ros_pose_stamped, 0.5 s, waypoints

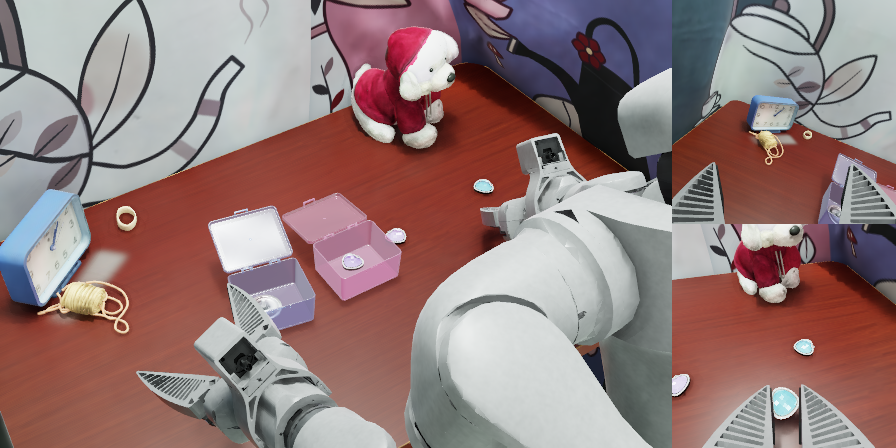R 277 -254 49, 72 -22 -65, -29 -96 0, 25. L 218 257 181, 94 0 -35, 12 -94 33, 119. Base. Camera -455 547 1004, 60 -43 -68, -58 -81 0
right_pose: {position: {x: 0.2771, y: -0.2539, z: 0.0485}, orientation: {x: 0.899, y: -0.135, z: 0.411, w: 0.063}}
right_gripper: {position: 0.0248}
left_pose: {position: {x: 0.2179, y: 0.2566, z: 0.1815}, orientation: {x: 0.808, y: 0.147, z: 0.562, w: 0.102}}
left_gripper: {position: 0.1190}
base: {forward: 0.0000, left: 0.0000, turn_left: 0.000}

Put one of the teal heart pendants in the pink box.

right_pose: {position: {x: 0.3030, y: -0.1605, z: 0.0836}, orientation: {x: 0.894, y: -0.084, z: 0.439, w: 0.044}}
right_gripper: {position: 0.0000}
